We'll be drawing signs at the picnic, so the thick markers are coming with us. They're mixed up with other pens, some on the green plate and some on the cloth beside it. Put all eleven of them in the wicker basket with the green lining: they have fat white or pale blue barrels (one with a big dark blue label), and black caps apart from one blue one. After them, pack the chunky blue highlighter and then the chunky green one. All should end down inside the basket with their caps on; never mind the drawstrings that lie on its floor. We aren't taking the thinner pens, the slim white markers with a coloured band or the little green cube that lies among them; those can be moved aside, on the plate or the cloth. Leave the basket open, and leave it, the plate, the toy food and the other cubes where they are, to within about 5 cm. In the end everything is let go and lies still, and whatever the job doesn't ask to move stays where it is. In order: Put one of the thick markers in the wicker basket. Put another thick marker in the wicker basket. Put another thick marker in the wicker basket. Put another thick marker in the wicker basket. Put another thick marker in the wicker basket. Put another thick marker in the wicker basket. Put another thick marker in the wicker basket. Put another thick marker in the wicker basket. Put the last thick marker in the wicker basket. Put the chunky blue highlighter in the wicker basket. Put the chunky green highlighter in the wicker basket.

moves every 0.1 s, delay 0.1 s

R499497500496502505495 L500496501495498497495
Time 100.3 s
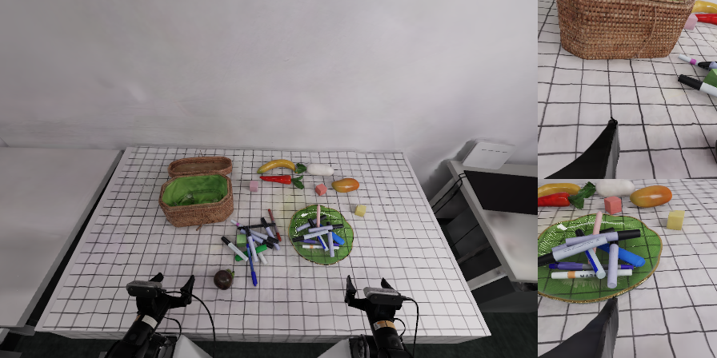C551 R577691312506538592600502493100 L434691313519541589598482487100

R499494499492504509495 L500493501490496493495
R499490500488506514485 L501489503485493490485
R499489500486508517487 L501488505482491488487
R499489502486509518477 L501489507481490488477
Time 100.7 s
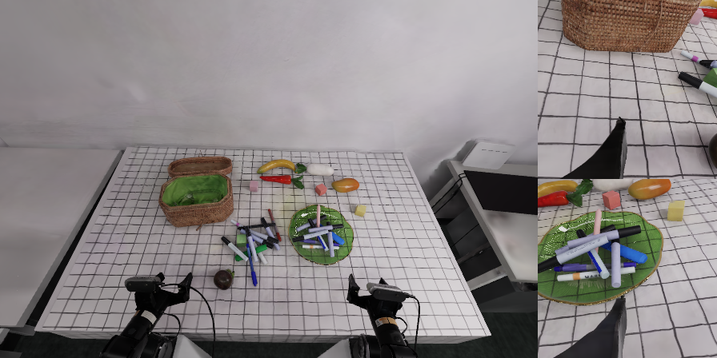C551 R576689312505546589599512489086 L434689314518549585597476494086

R500489503485510517482 L502490509480489488483
R500490505485511517476 L504491512480489488476
R501489506485512516483 L504492514480488488483
R500490508485512516480 L506493517481487489479
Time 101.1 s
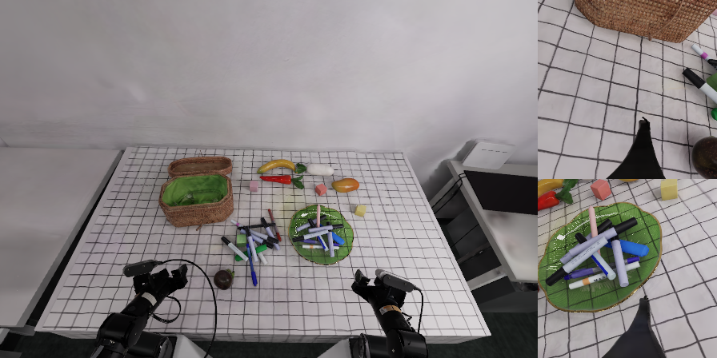C551 R576685313504560580593528475054 L434686317515565575593465512055

R500491509485513516486 L509495518480488490487
R499491511485513515489 L513496522480488492489
R499492512485513514494 L516498524480489493494
R498492515484513513500 L520502527480488493500
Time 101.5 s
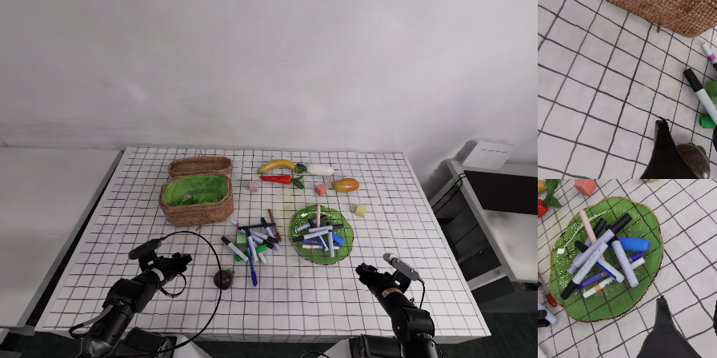C551 R576681316501571570581541457034 L438683323513579560586461533035

R495493517483512512500 L523504528480488494500
R492494520482512512500 L526508528481489496500
R489496522482512511500 L528511527482490497500
R485498525482513510500 L528515525484490498500
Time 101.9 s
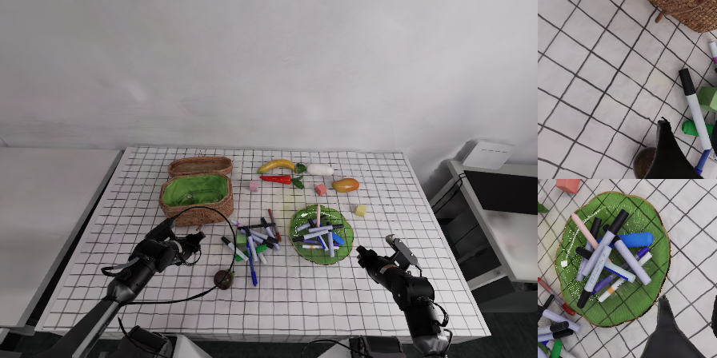C551 R574678322497582557566544439033 L445685333511589543578465552033

R482500527481513509500 L528517524485491499500
R480503528481513507500 L529519521486491500500
R478505528482512506500 L530521520487492501500
R476508527483512504500 L525518515490493501500
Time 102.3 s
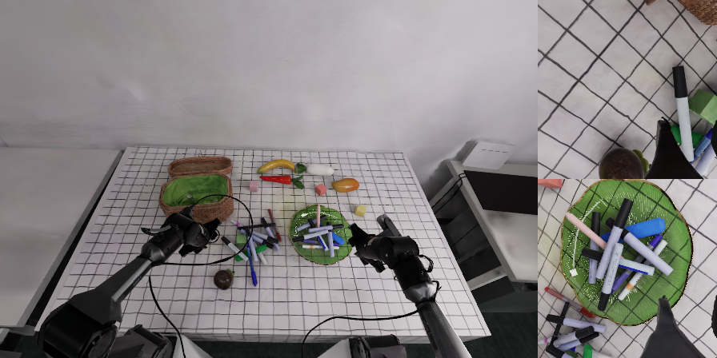C551 R567678332493592540551537423033 L455690341509595529572474564033

R475510526484511502500 L519515511493495501500
R474513524486511501500 L513511506495496501500
R473515523487510500500 L510509504496498501500
R472517521488510499500 L509508503496498501500
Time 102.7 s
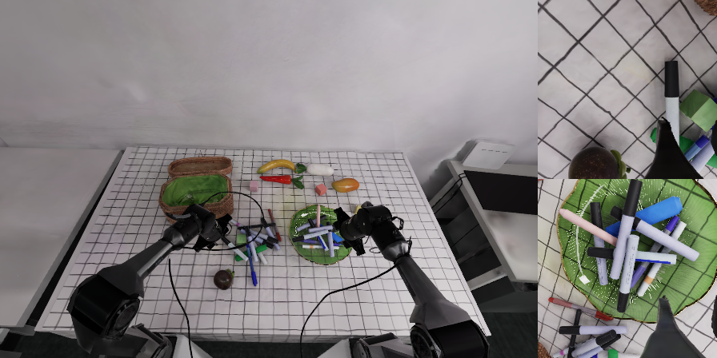C551 R558681342492596525539526412033 L461695345507597523568479570033

R472517520488509498500 L509508503496498502500
R473519517489509497500 L509509503497498502500
R474519515491508496500 L508508502497499501500
R483515509493506497500 L506506501
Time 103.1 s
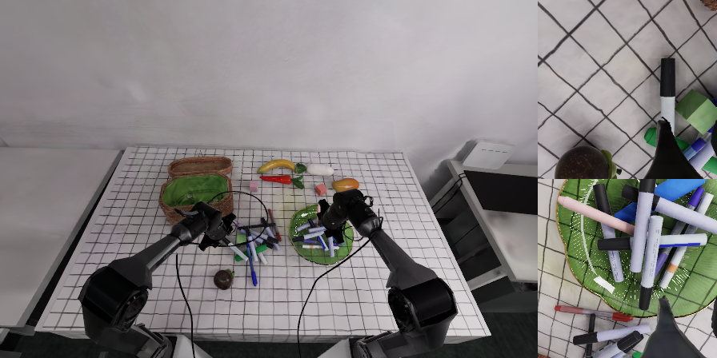C551 R548686350494599515530516406033 L464697347505598521566481572033

R488512506495504497500 L506506502498499501500
R490511505495504497500 L508507502497499501500
R491510505496503497500 L507506501
R492510503496503497500 L504504500
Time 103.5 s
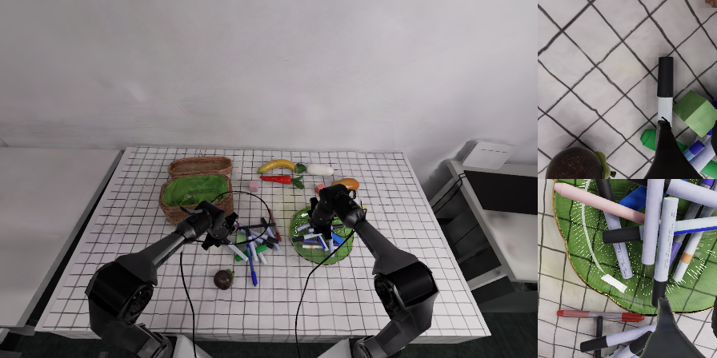C551 R542690353496599511524512404033 L465699348505598519566482573033

R494509502497502497500 L503502499
R495509502497502497500 L502501498
R498506501497501497500 L502502498
R498506501498501497500 L502502498
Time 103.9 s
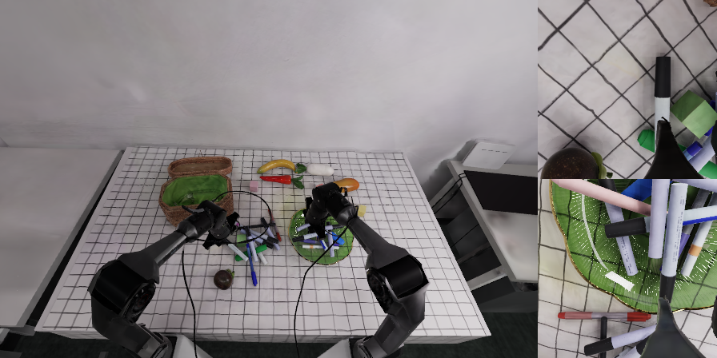C551 R539692354497599510522510403033 L466699348505598519566482573033

R498506501498501497500 L501501498
R498506501498501497500 L501501499
R497507501498501498500
R497507501497501498500
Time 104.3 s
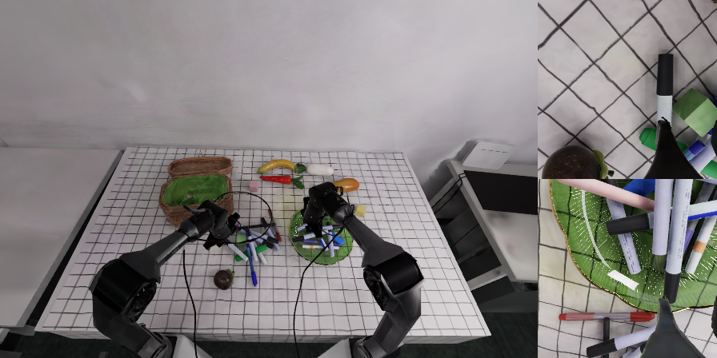C551 R538693355497600509520509403033 L466700348504598518566484574033

R497506501497501498500
R499505500498500498500
R501504499498500498500
R502503498498500498500
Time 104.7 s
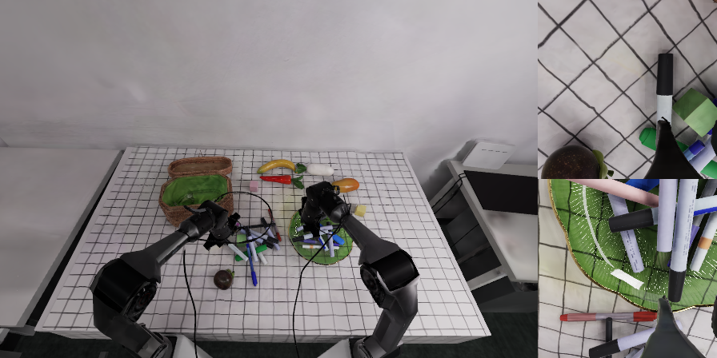C551 R536694356498600508520509402033 L467700348504598518566484574033

R502503498498500498500
R502503498498499498500
R502503498498499498500
R502502499
R502501499
R501501500
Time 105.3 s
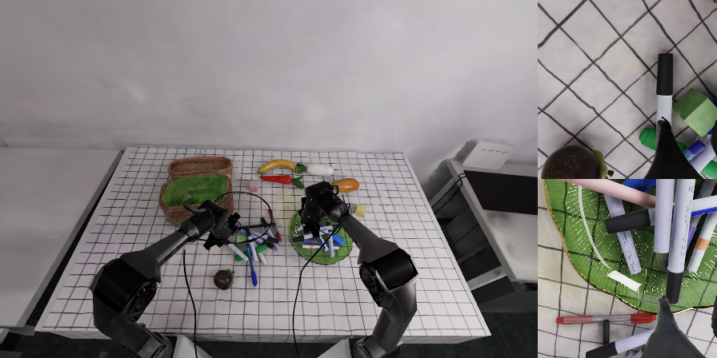C551 R537695355499600507520507402033 L467700348504598518566484574033

hold
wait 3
R500512500499500499500 L500511502
R500524500497500499500 L501523504
R500534500495500498500 L501533505
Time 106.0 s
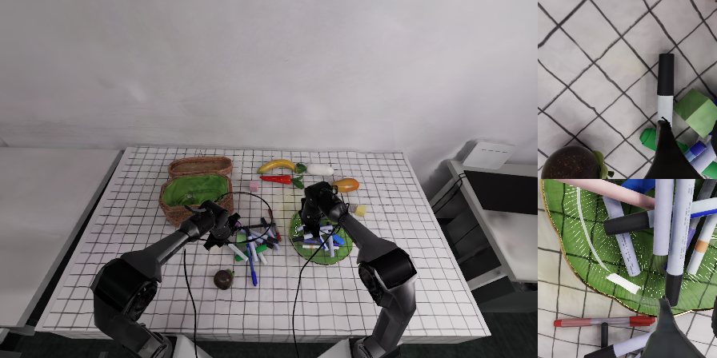C551 R537696355500600505520505402033 L467701348504598517566484574033

R500540499495499498500 L501538506
R500539499497499499500 L500537507501499500500
R500537500 L499534508
R500529501 L499526507
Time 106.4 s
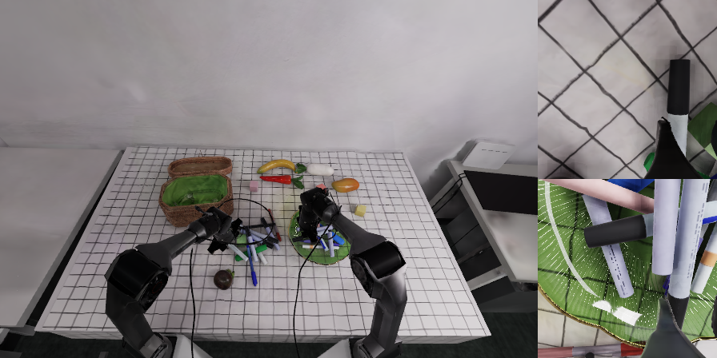C551 R537708354502600499521499402033 L468713349504599517566485574033

R500522501 L498519505
R499513501 L497511503
R500507501 L497506502
R500504500 L497503501
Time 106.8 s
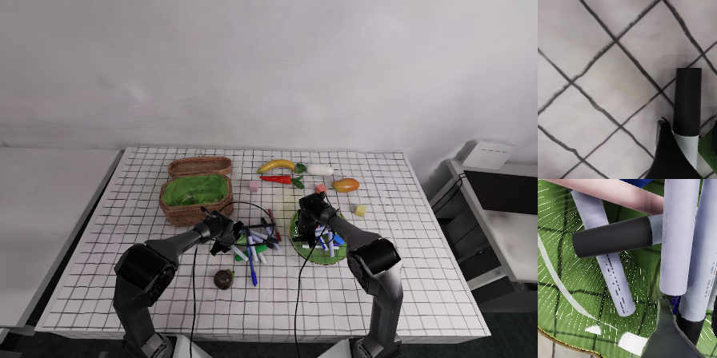C551 R537714355502600499521499402033 L468718350504598517566485573033

R500504500 L496502501
R500504500 L496502501
R500504499 L496502500
R500503499 L497502500
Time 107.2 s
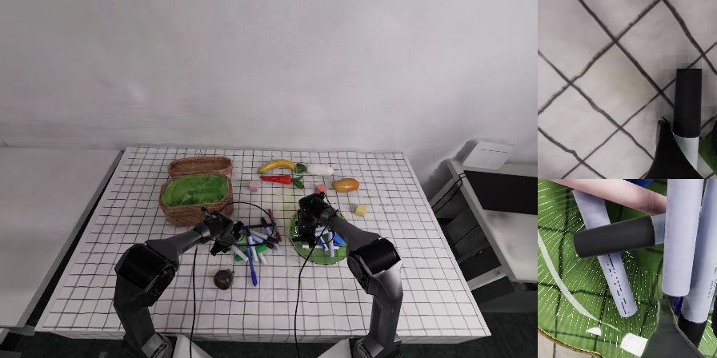C551 R537714355502600500521499402033 L468719350504598517566484573033

L498501500
R500500500500500500475 L499500500501500500475
R500500500500500500475 L500500500500500500475
R500500500500500500489 L500499500500500500489
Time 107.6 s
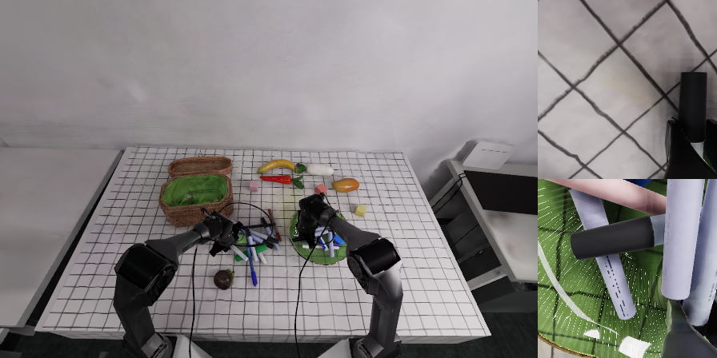C551 R537715355502600500521499402017 L467719350504598518566484574018

R500500500500500500493 L500499500500500500494
R500500500500500500493 L500499500500500500494
R500500500500500500494 L500499500500500500494
hold
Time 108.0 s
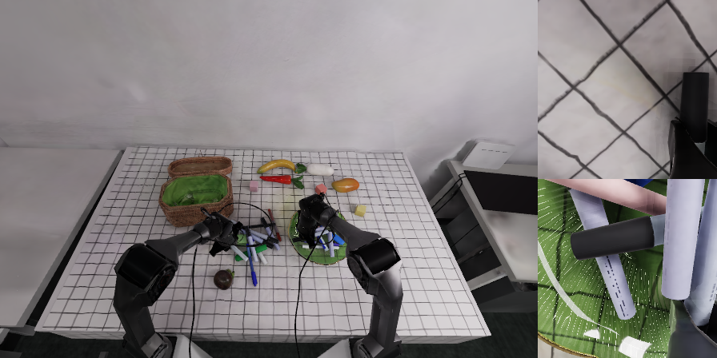C551 R537715355502600500521499402015 L467719350504598518566484574015

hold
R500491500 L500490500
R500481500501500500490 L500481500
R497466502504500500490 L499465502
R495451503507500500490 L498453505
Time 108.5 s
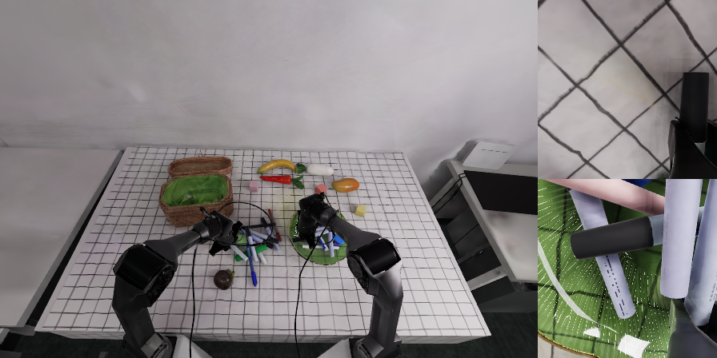C551 R537713355502600500521500402015 L467717350503598517566485574015

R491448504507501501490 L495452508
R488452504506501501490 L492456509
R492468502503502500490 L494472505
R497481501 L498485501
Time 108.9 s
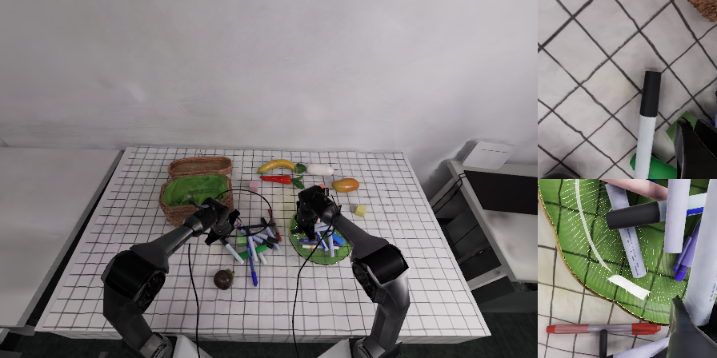C551 R534700356501600507522506403015 L465703354502598519565484574007

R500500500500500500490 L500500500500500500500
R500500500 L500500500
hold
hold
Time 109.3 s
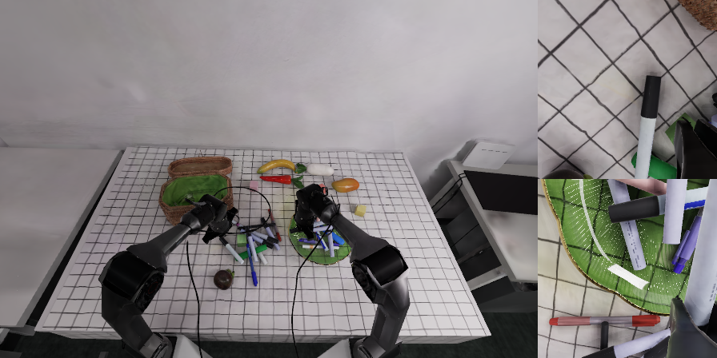C551 R533699356502600507522506403015 L464702354502598518565485574007

hold
L503510495500503500526
L504521491501505500526
L506529487502508500514
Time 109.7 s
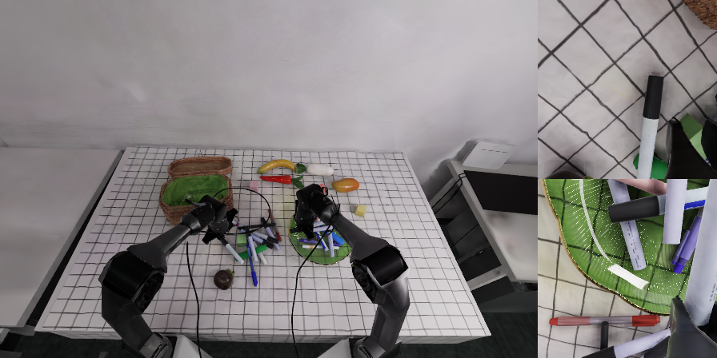C551 R533699356502600507522506403015 L463704353502598518565485574025

L508531484502510500500
L507530492502509500500
L506529500502506500500
L504524505502504500500
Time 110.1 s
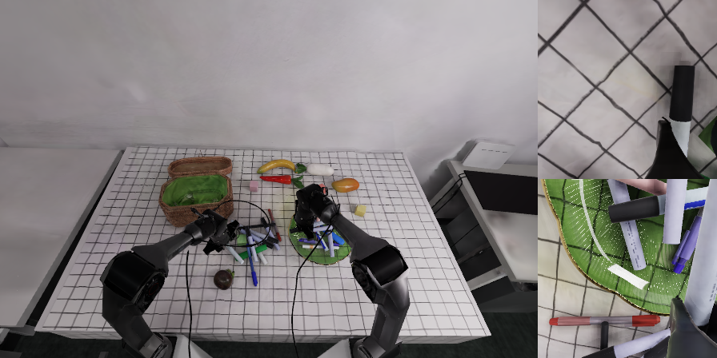C551 R533699356502600507522506403015 L464713349504598518570484570032

L503521504
L502513502
L502507501
L501504500
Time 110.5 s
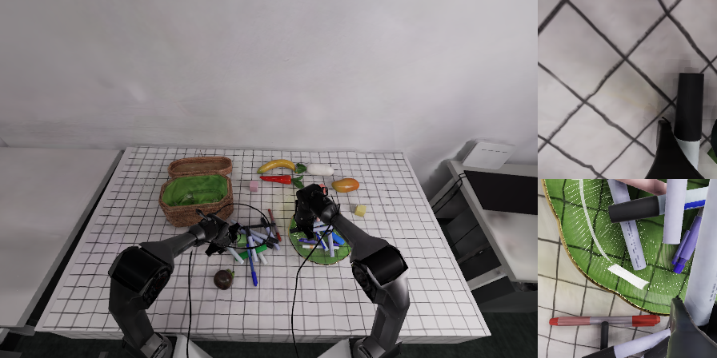C551 R533699356502600507522506403015 L465719350505598520571483568032

L501504500
L501504499
L501503500
L501503499
L501502499
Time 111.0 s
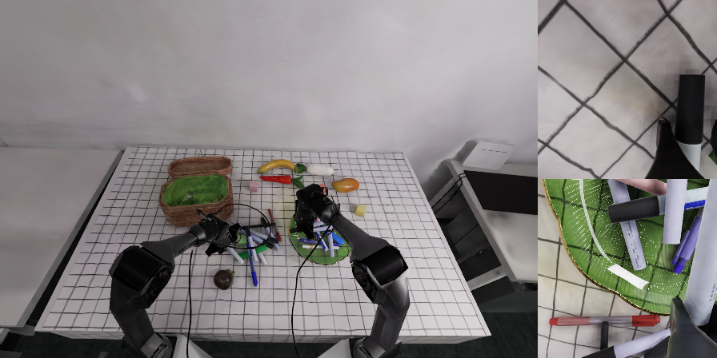C551 R533699356502600507522506403015 L465719350504598520571483568032

L501501500500500500476
L500500499500500500476
L500500499500500500488
L500500500500500500494
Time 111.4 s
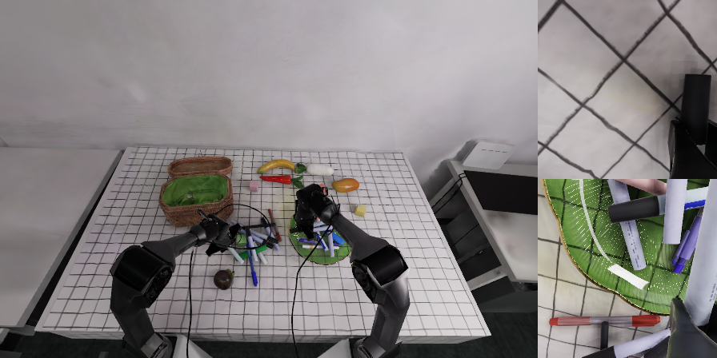C551 R533699356502600507522506403015 L465720350504598520572483567015

L500500499500500500494
L500500500500500500494
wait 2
L500491499
L500481499
L498466501
L497452505
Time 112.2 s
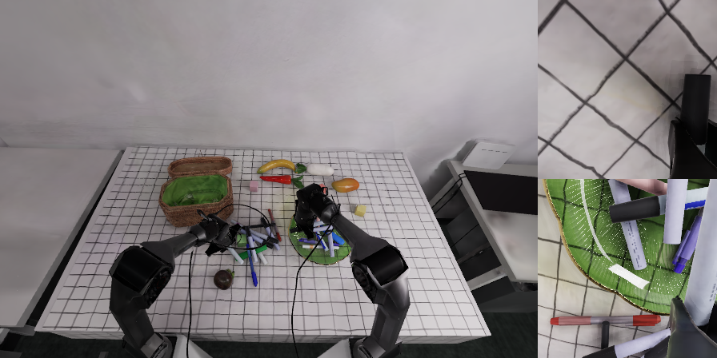C551 R533699356502600507522506403015 L465718350504598519572484567015

L495449510
L492452512
L493468508
L495482503
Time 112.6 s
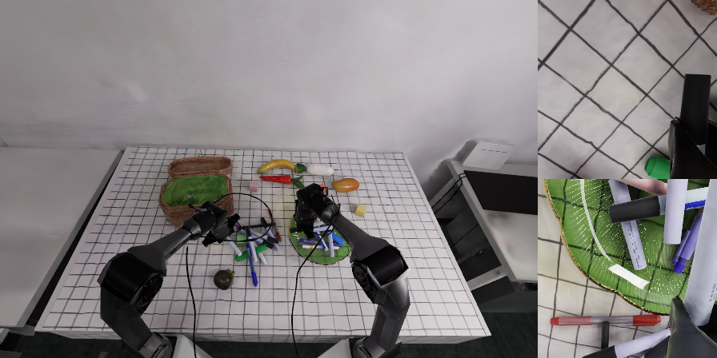C551 R533699356502600507522506403015 L464705352503598520574484566015

L498490501
L499492501
L500492501
L500492502
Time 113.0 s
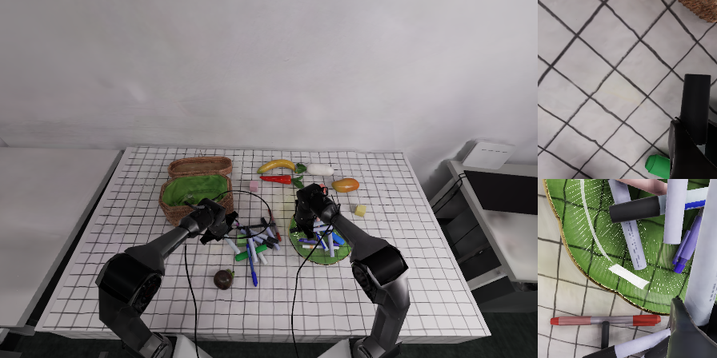C551 R533699356502600507522506403015 L463703353503598519574485566015

L500493502
L500495502
L500497501
hold
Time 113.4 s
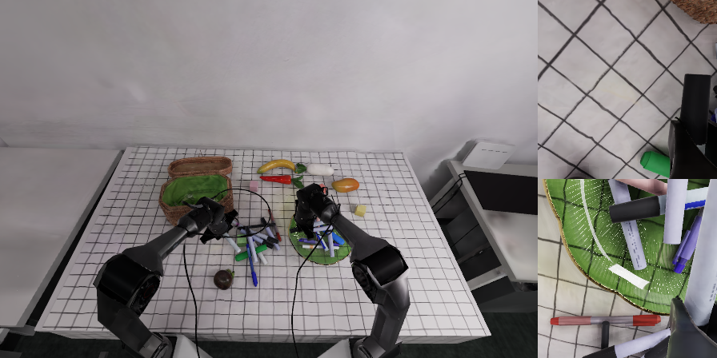C551 R533699356502600507522506403015 L463701353504598520573483567015

hold
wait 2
R495491500500497503490 L495485504500499500490
R491482500501493506490 L490470508501498500490
R484480500501488509490 L485462511502496500490
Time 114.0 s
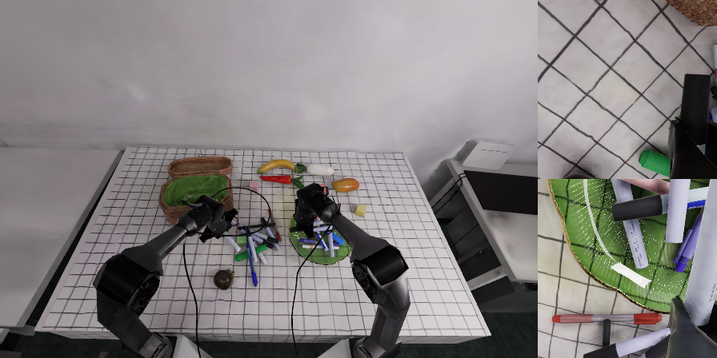C551 R532697357500600508524508403015 L463699354504598520572483567015

R479484498499485511490 L482461512502495500490
R483491497498487508490 L485473508501495501490
R480494497498485509490 L484479513501495501490
R477495497498483510490 L481481519502494500490
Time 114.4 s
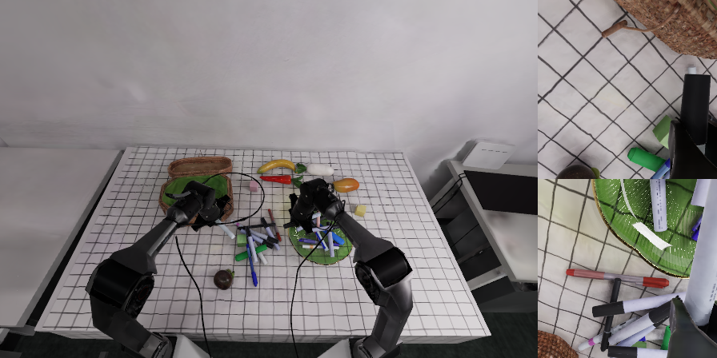C551 R526691358487599509536513408015 L458687358503597523568481571015

R473496498498480512490 L478483527503493500490
R471498498498479513490 L476489531502493500490
R470500499499479513490 L477496533501494500490
R470500499499479513490 L478500534501495500490
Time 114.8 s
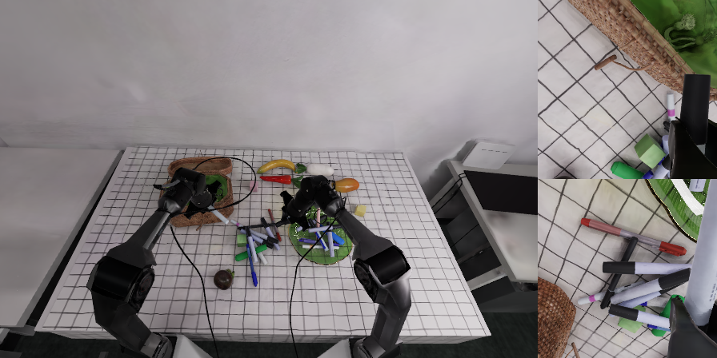C551 R517688359472596506552521417015 L451679368502596528562477575015

R470500499501479513490 L478503535501495500490
R470499499501480514490 L479505535501495500490
R470499500502480514490 L478509535501496501490
R469500501503480515490 L479512535501496501490
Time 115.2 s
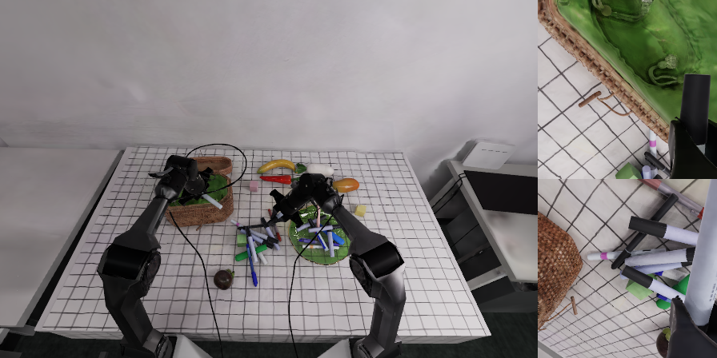C551 R507687359456590501565533432015 L444678380501595531557474578015

R469500500504481515490 L479517535501497502490
R469500500505481515490 L480521534500498503490
R469499501506482516490 L481527530498500506490
R468499501507482517490 L482533526497502507490
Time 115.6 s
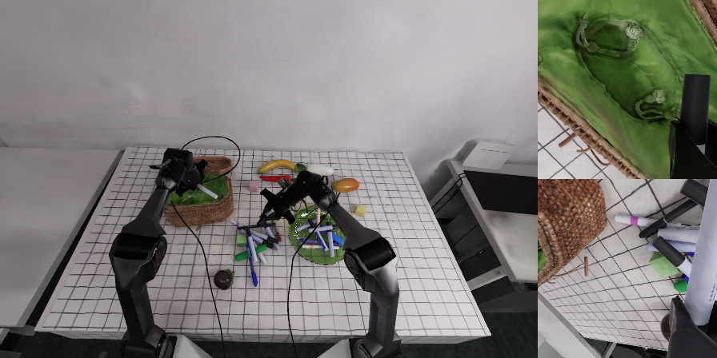C551 R497685360442581495571548449015 L437681391499594533554473579015

R468499502508483517490 L484540519496504510490
R467498503509484517490 L485544513495505511490
R467498503510485517490 L488545510496506511490
R466498503511486518490 L490547508497507511490
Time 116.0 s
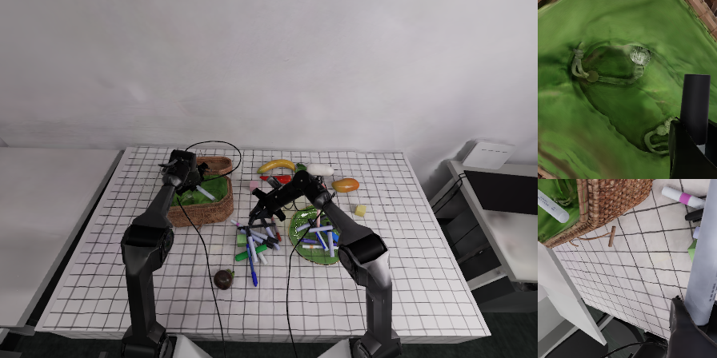C551 R488684361429570490569565467015 L433693396492595529559481579015

R466498502512486518490 L493542505498507509490
R465498502512487518490 L496537503498506507490
R465497501512488519490 L499529502499505505490
R465497501513488519490 L501523502500504504490
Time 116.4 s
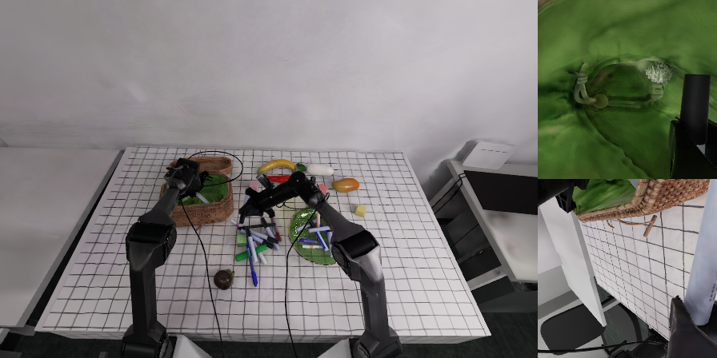C551 R478683363418556488558581487015 L430704397486595527564488576015

R468497501512490518490 L501520502500503504490
R471497501512491516490 L501519501499503503490
R476498501509493513490 L501520501499502503490
R480499500507495510490 L501521500499502503490
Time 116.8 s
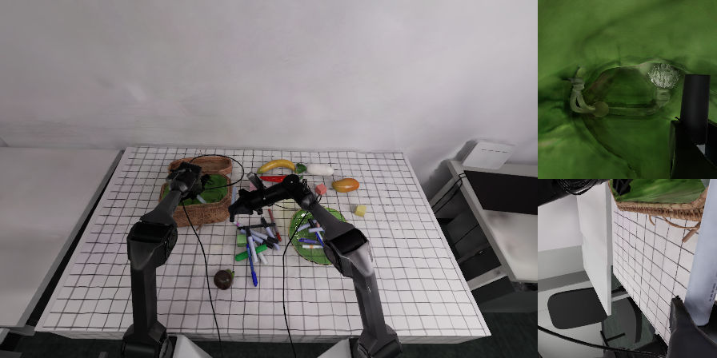C551 R469681364411542485542591505015 L430708398485595528566489574015

R483500499506496509490 L501521501
R484501499506497508490 L502521501
R485501500505497508490 L502517501
R486501500504497507490 L503513500
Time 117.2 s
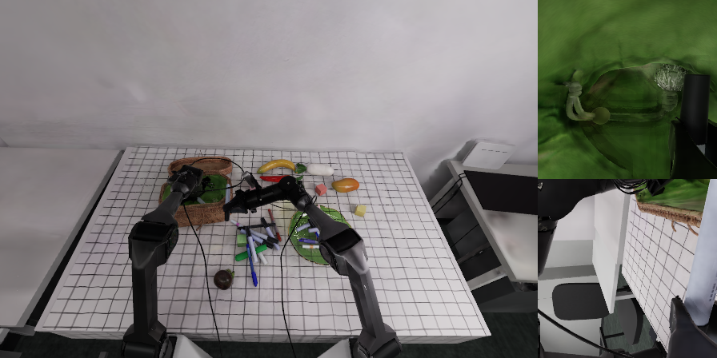C551 R465680365408535484533593513015 L429712398484595528567490574015

R488501499503498506490 L502510500
R488501498504498505490 L502509500
R487501498504497506490 L502508500
R488502499504498505490 L502508500
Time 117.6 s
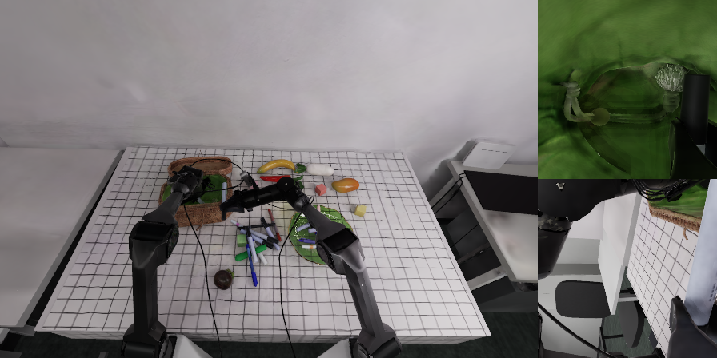C551 R462680366406530484527594519015 L429712398484595528567490573015

R491503498502498504490 L502507500
R494503497 L501505500
R495502497 L501503500
R495502497
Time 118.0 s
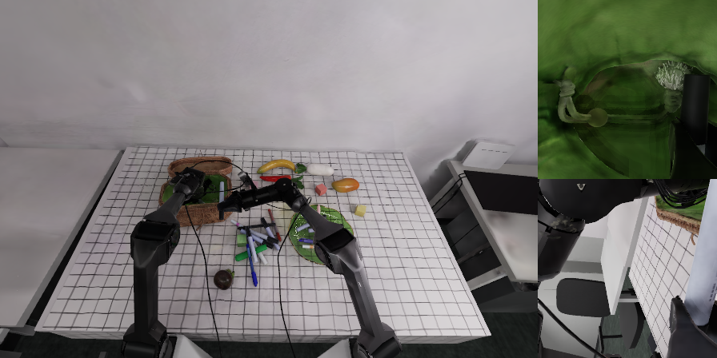C551 R460680366405528484524595522015 L430714398483595527568491573015

R496502497
R497502497
R498502498
R499501499
